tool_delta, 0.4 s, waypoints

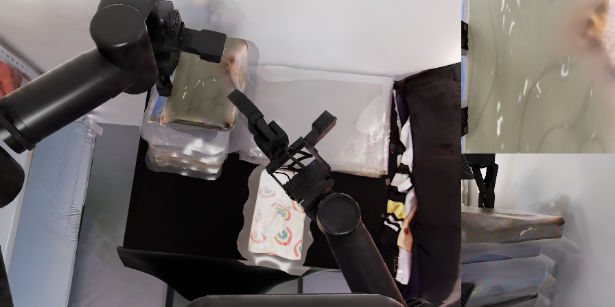R 4 748 310, -62 16 77, 21 98 -4, 103. L -136 765 360, 0 100 -1, -18 -1 -98, 50. Camera 1044, 0 97 24, 100 0 0

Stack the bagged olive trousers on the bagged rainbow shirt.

R497488503500500500460 L500500500500500500499
